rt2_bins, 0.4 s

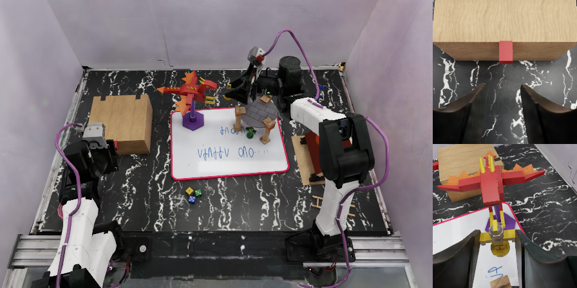R 457 -38 222, 27 96 -9, 96 -27 -7, 40. L 267 348 122, 86 5 -50, 6 -100 0, 41. Camera -168 12 930, 51 -1 -86, 0 -100 1

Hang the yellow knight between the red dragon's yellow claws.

0 129 135 121 128 127 128 255 128 128 128 128 128 128 137
